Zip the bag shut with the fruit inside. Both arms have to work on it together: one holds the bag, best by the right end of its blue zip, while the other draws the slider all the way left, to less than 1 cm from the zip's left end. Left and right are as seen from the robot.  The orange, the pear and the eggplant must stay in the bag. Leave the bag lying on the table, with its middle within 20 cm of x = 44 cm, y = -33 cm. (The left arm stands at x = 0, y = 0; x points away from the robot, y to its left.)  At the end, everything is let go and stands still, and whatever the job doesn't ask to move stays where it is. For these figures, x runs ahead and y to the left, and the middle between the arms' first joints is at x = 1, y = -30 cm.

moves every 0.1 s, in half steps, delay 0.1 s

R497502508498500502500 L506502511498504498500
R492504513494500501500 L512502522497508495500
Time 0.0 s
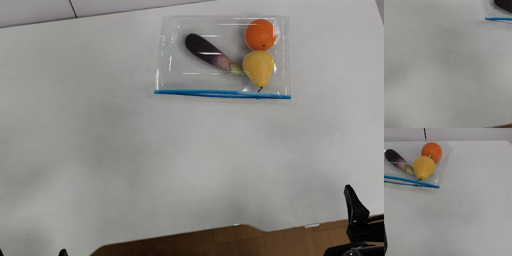C571 R576684291485550585599502517100 L440690260513553584599488493100

R485510528487502504492 L525508545493514491491
R480514543485502506492 L540512562492522485491
R481518554483502507489 L553516570491524482487
R482518558482500509492 L559518569491524480490
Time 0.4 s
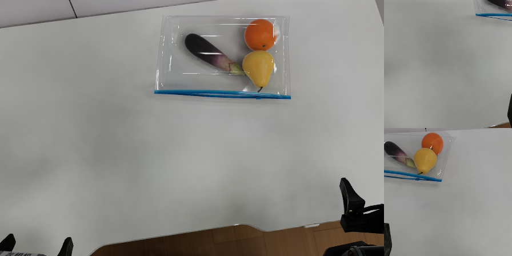C571 R574687296485557580599506515090 L444692268524557579597482484087

R487516553486500508500 L556518562491522482495
R489518551486502510491 L557518558493518483490
R493522552486502512492 L563522557493518483491
R494522550486502512500 L560522553492514485500
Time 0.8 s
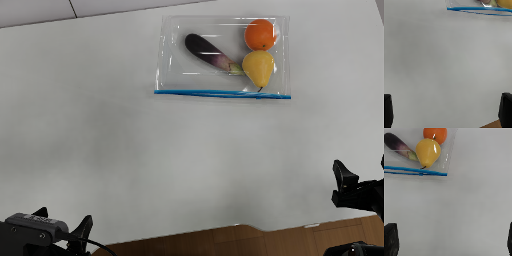C571 R572691304481565574598514513079 L454695277539559571592472472074

R496526550486500512492 L560522553492510486490
R498528550486500512492 L562524553492508486490
R500526547486500512495 L563524549494508487495
R501526545487500514491 L565524546494506489491
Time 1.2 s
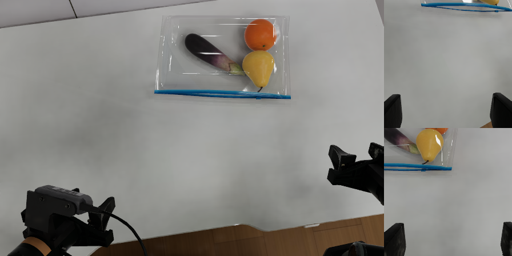C571 R571697311477571567597522511071 L463699286547560565588465468064

R501528545487500514492 L569524546493504491491
R501528545487500514500 L567524546493504491495
R499530544487500514492 L569518550497500491490
R501530545489498514492 L572516553501500494491
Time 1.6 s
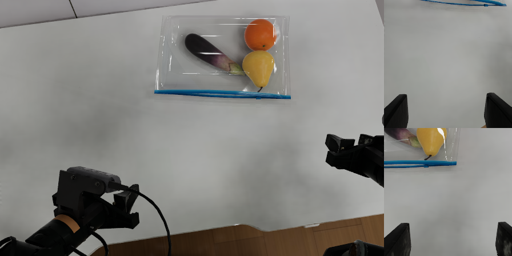C571 R571702316471574560595530509062 L473704291551562560586461467053

R501528545489498514500 L574516553501498494500
R501526545491498515491 L574520553501496496490
R501524545491500515492 L574520553503494496490
R500524547491500515500 L574520551503492496495
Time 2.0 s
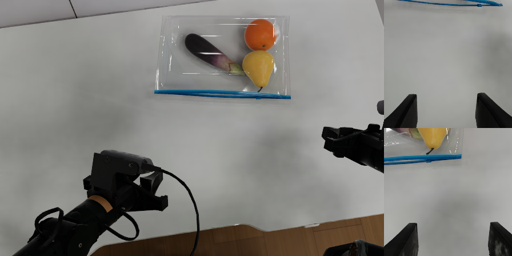C571 R569709322462577552591541506049 L486710300552562558585460467038

R502514537496500510500 L552512537503492496500
R502514537496500510492 L551512537502492498491
R502518539496498511492 L558518540502492498491
R501524543493498515495 L569524546504492501495
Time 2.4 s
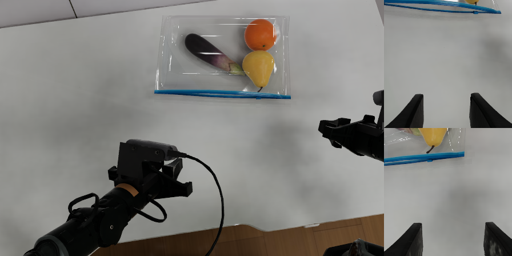C571 R569714327456577546587548503042 L495714305551562560586459469029

R502516535496500511500 L551516535504494501500
R500518535496500511500 L549518535504492501500
R498522538496498513500 L556522540504490499500
R497528542495498515500 L567528546506488499500
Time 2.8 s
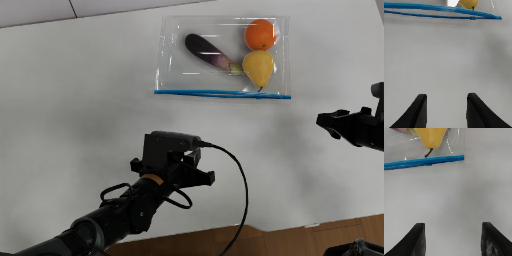C571 R569718331451576543584554501041 L503717311548562562587461471028

R497516532498498512500 L549518533504492499500
R493516531498498514500 L547518532506490501500
R490520535497496516500 L554522540506490501500
R489526541495496519500 L565528546506488501500
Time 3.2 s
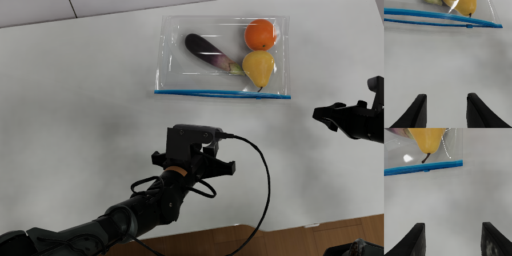C571 R568723335446574540580560498041 L512722316545561565589462474028

R487528542496496522500 L567532548508488499500
R486530544496496524500 L565532548508486499500
R485528540498496522500 L561530545508486499500
R485526540501498520500 L555526544508488499500
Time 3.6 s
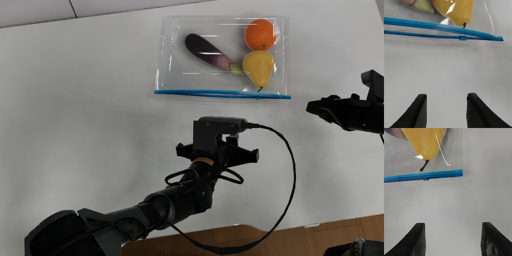C571 R566730341438570536573568495041 L523728324541559570590463478028

R486522536501498520500 L548522539506488499500
R486518532501498518500 L543518534506490499500
R490508525502496514500 L531512523504492499500
R490506521504496511500 L523510518504494501500
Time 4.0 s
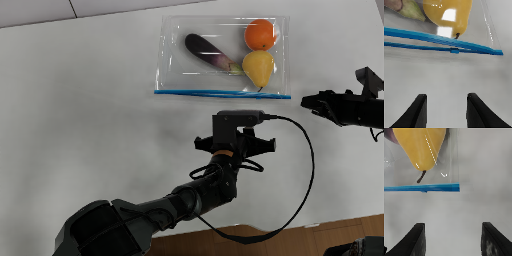C571 R564736346431564534566575493041 L532733331536556574592464483028

R490504521504498511500 L522510516504494501500
R491504519504498511500 L522508516504494499500
R491504517504498511500 L518508511502494498500
R491502517505498509500 L516506511
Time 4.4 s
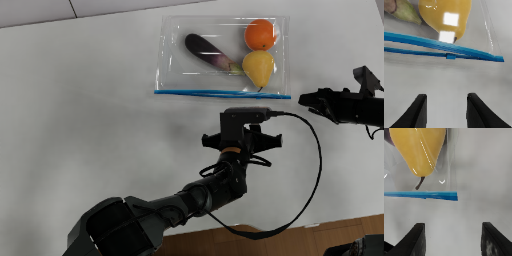C571 R563738348429562534563577492041 L535735334534555576592464485028

R492498513505496507500 L511502506
R494498513505498507500 L511502506502496500500
R492498513503498507500 L513502508
R491500515503498509500 L515504509504496499500
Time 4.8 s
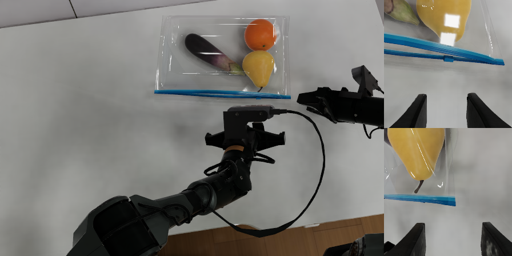C571 R563739349428560534562578492041 L536736335533555577592464486028

R494498513505498507500 L511502506
R494496509505498507500 L508502501
R495492507505496505500 L508498501
R495492507505496505500 L508494499
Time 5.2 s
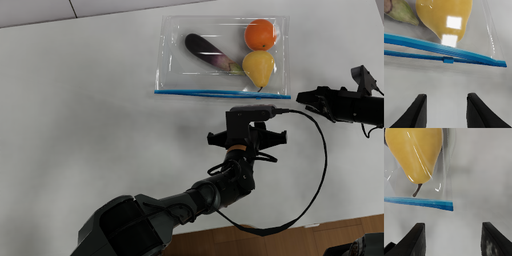C571 R563740350427559534560579492041 L537738336532554578593465486028

R495492507504496503500 L508494499
R495492505 L506494499
R495494503 L504496501
R498496502
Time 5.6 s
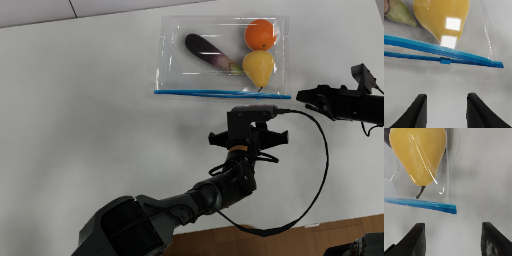C571 R563739351426558535560580493041 L537737336532554578592464486028

hold
hold
hold
hold
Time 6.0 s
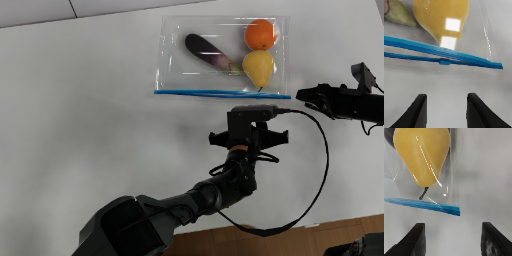C571 R563739351426557535559580494041 L537737336532553578592464486028

hold
R487510504 L506510511500498500500
R476518512 L510522524502494500500
R469524517 L511528532502492500500
R474524522 L507530532502492502500
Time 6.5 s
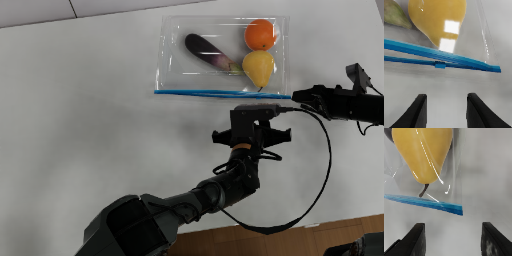C571 R558741351424557532559581495041 L540739339532552579592464487028

R482522523502506498500 L501526529500492502500
R493516517502506498500 L496516522500494500500
R495514515500506498500 L495512519500494500500
R495512515 L495512519500494500500
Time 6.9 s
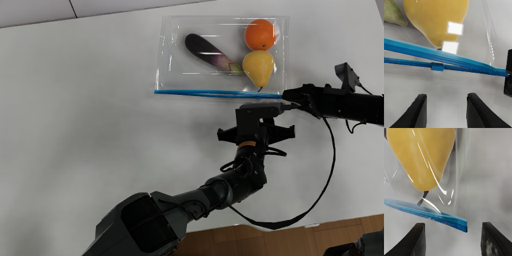C571 R555743353424556533558581495041 L542742341530552580593464488028

R493512515 L494512521500492500500
R494514513 L494514521500492500500
R496512511 L493510517
R498512512 L493510517
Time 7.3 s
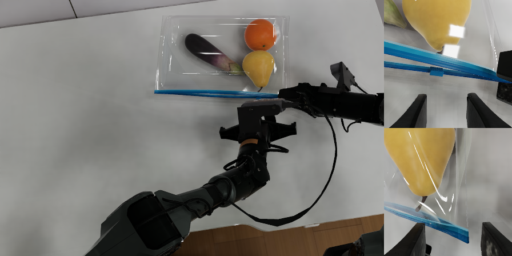C571 R553745354424556533558581494041 L543745344528551582593464490028

R496510511 L493510517
R500508510 L491508515
R503506509 L490506510
R505506507501504496460 L491504507
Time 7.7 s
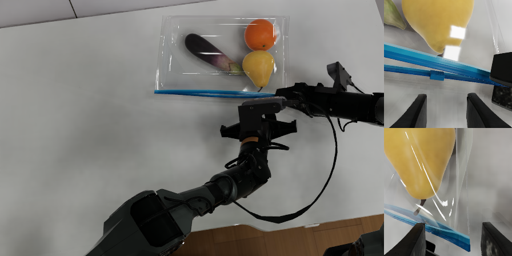C571 R552746355424556533558581494041 L543745345528550582593464491028

R505506507501504496460 L491502507
R505504507501504496475 L491502507
R507504507501504496492 L493502505
R508506503498504498493 L495502503
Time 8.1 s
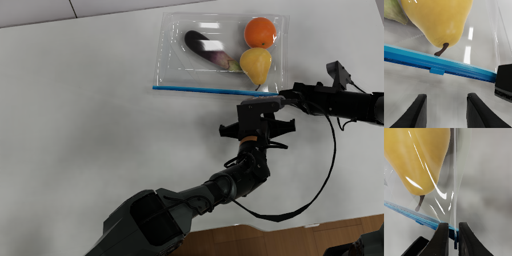C571 R552745355424556533558581496008 L542746346527551582593464492028

R508506503498504498493
R506506503
R504506501
R504504501
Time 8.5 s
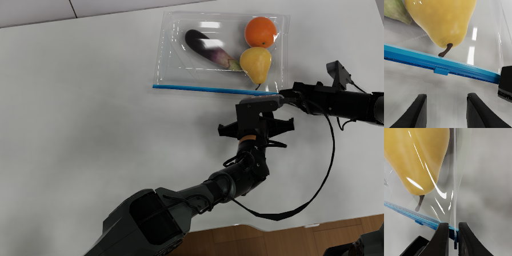C571 R552745355425556534559581496008 L542746346526551582593464492028

R504504499
R502504498
R502504498
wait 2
L499500508
L495498515
L495498519
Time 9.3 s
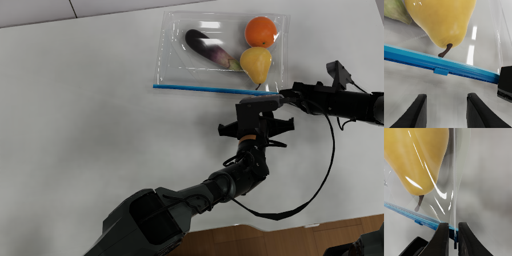C571 R552746356425557534559580496007 L542746346527551582593464492028

L493500519500502500500
L496502511
L498504512
L498502514
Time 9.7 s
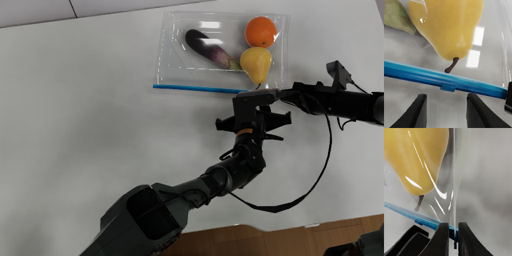C571 R552746356425557534559580496007 L541746349527551582593464492028

L498500514
L498500510
L501498504
hold
